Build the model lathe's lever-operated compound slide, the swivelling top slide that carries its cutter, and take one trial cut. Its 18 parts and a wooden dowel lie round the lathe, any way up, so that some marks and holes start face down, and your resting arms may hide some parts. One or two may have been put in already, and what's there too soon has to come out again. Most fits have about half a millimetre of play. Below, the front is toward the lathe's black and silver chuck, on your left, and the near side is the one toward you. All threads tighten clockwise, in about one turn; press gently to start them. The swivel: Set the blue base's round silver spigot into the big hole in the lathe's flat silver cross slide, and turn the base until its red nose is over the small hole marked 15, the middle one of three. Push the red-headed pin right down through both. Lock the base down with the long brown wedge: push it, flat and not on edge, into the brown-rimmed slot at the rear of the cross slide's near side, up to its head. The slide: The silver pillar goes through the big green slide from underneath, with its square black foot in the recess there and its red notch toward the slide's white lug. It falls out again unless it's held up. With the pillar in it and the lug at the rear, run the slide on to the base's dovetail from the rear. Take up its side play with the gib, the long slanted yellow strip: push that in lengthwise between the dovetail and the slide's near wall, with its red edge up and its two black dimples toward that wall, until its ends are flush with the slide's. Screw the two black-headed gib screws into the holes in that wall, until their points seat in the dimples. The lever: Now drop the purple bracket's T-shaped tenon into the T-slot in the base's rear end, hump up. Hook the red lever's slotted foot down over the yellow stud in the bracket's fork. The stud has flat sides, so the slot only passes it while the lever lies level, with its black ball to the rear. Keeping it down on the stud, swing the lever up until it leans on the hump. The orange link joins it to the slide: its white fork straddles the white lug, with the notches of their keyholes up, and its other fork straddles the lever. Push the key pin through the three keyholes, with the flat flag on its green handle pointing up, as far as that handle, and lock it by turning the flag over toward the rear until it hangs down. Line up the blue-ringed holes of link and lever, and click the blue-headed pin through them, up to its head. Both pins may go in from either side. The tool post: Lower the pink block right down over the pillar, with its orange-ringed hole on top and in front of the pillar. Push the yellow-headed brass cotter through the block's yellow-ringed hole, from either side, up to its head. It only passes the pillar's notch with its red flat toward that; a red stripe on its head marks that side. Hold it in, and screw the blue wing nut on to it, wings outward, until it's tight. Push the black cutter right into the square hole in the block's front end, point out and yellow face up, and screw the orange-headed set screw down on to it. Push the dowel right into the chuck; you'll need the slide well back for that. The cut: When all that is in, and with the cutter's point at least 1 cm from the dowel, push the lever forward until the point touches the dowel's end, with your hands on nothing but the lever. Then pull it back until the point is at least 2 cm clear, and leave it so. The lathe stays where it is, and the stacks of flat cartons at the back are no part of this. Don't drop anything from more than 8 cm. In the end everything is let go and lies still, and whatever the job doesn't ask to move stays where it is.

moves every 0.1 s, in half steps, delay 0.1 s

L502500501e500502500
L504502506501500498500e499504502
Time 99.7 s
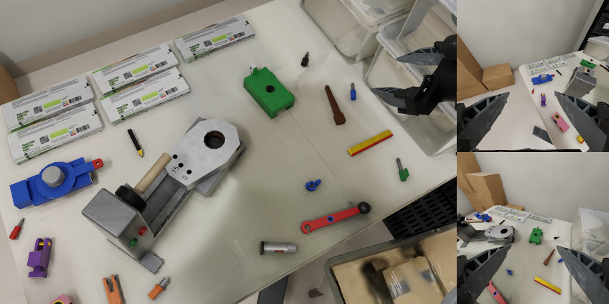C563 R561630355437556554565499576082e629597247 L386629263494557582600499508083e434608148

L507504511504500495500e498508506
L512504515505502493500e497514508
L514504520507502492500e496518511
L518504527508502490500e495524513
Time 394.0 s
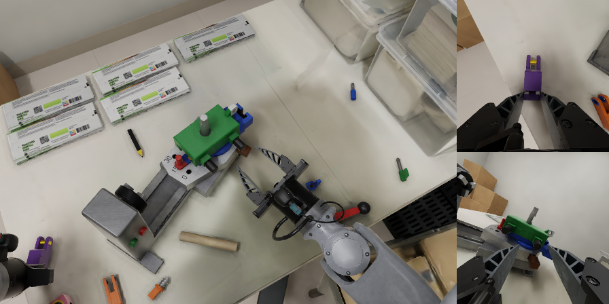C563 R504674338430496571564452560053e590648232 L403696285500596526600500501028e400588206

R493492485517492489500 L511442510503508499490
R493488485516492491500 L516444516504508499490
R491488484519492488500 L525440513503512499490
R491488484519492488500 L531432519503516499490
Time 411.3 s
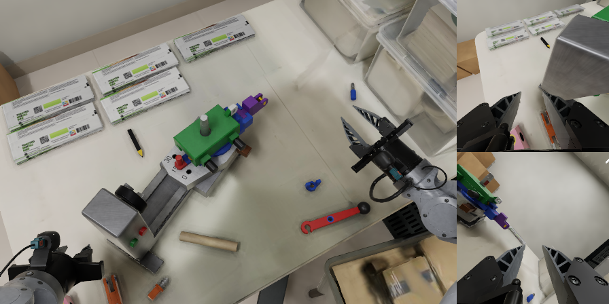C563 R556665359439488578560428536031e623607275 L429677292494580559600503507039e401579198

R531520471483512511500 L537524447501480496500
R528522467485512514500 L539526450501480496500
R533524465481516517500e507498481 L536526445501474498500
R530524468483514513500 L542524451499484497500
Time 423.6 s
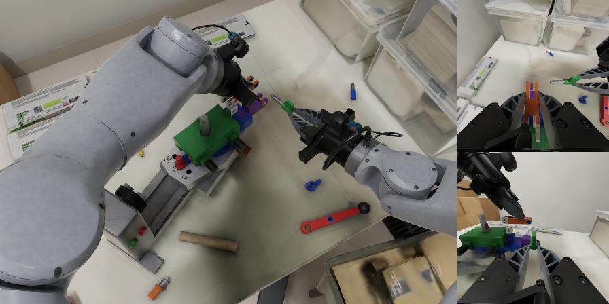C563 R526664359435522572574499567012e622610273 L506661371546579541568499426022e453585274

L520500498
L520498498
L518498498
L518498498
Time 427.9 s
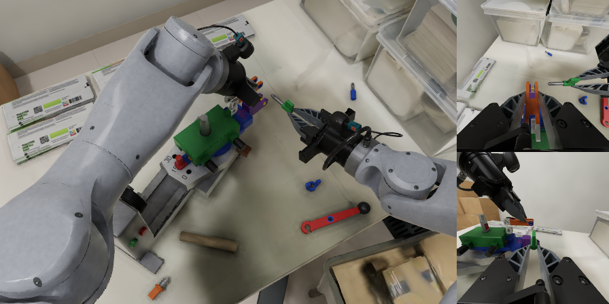C563 R526664359435522572574499567011e622610273 L508662371546579541566500425022e451600273

L505512498
L500506500
L503506499
L503508499
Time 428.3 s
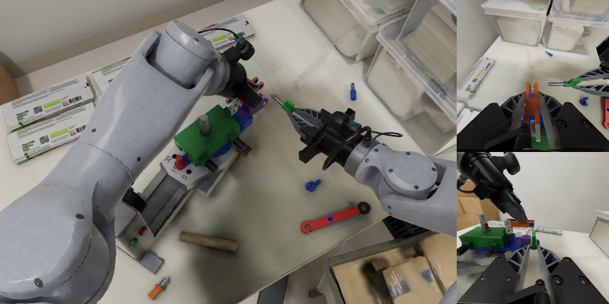C563 R526664359435522572574499567012e622610273 L508663371546578542567500426022e451601273

L503508499
L503510499
L505512498
L506512496
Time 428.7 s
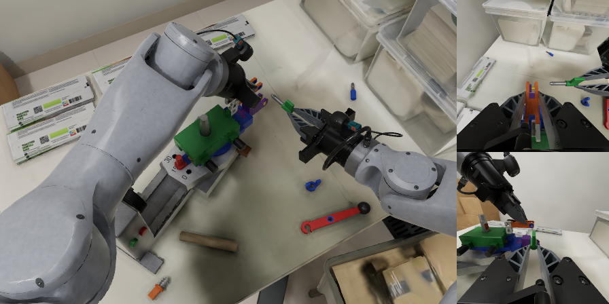C563 R526664359435522572574499567012e622610273 L508664371546578542567500426022e451601272

L506510494
L506510494
L506510496
L504510495
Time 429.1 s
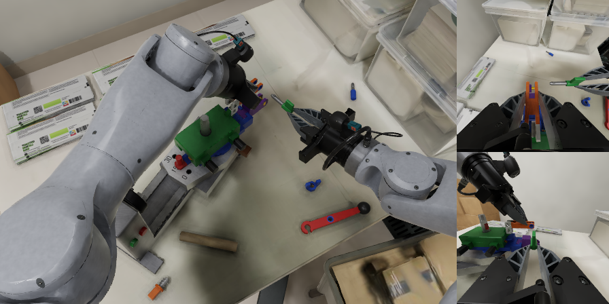C563 R526664359435522572574499567012e622610273 L508664371546578542567500426022e451602272

L504510495
L506510494
L506510494
L504508495
L504508495
L504508495
L504508495
L504508495
L504508495
L504508495
L504508495
L504506495
L504506495
L503506497
L503506497
L504506495
L504504495
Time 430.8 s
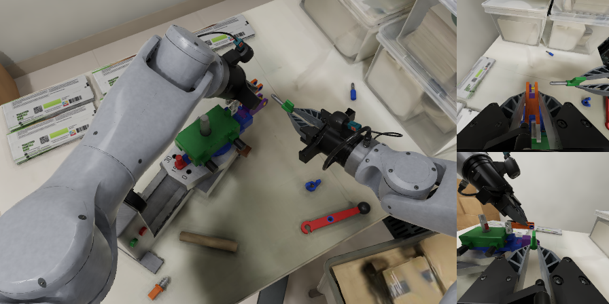C563 R526664359435522572574499567012e622610273 L508664371546578542567500426022e452602272

L503504497
L501504498
L501504496
L501504496
L501504498
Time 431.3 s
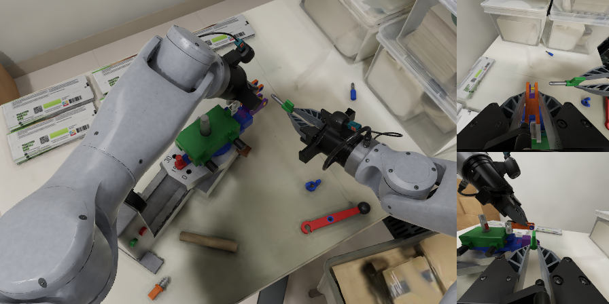C563 R526664359435522572574499567012e622610273 L509665371546578542567500426022e452602272

hold
L499496502
L501494503
L501494503
R489502494 L502496501
R479506488498500499490 L504496501503500499490
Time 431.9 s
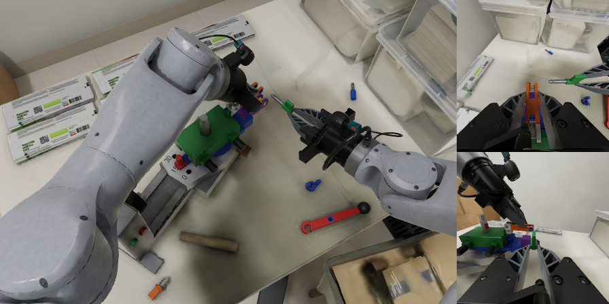C563 R526664359435522572574499567012e622610273 L508666371546578541567500426022e452602272

R472506484 L504498501
R470502483 L502498501503500497490
R470502483 L500496500505500493490
R470502483497502501490 L500496500505500493490
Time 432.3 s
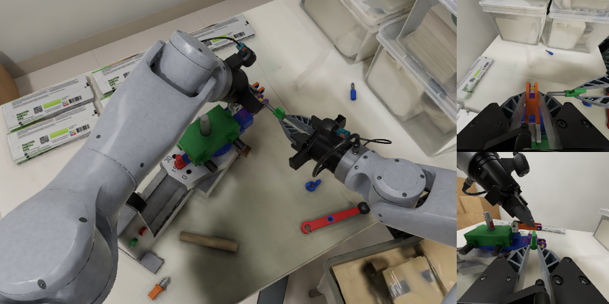C563 R521666356435524572574499567012e621614272 L509666371546577543567501426022e451603272

R470502483 L498500499502500494490
R472502484 L498500499
R481502489 L498500499
R484500492
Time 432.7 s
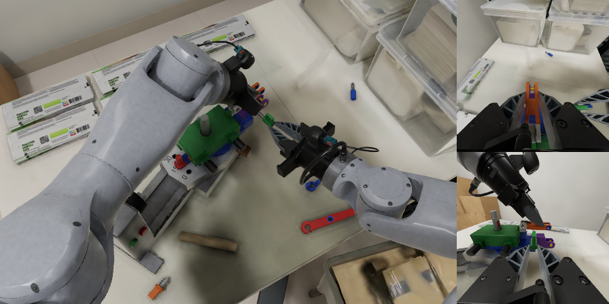C563 R516667353435524572575500567012e619619270 L509667371548576544567501425022e450604271

R486500493 L498500499
R486500491
R487500494 L500500500
R489500494
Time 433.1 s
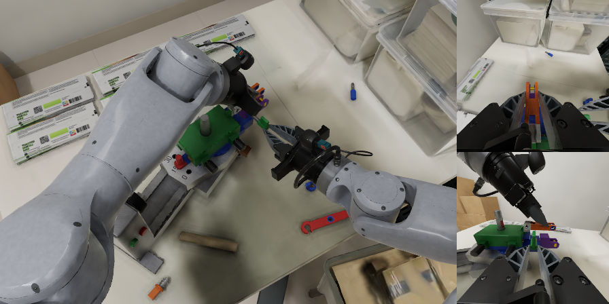C563 R514668351435524572575500567012e618621270 L509667371548576544567501426022e450605271

R494500498 L498500499501498496490
L500502500
L500502500
L500502500
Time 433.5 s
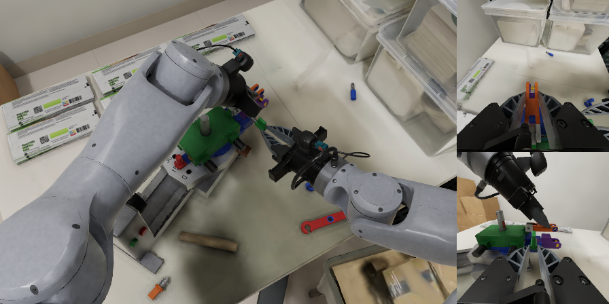C563 R513668351435524572575500567012e618622270 L509668371549575545567501426022e449605271

L500502500
hold
hold
hold
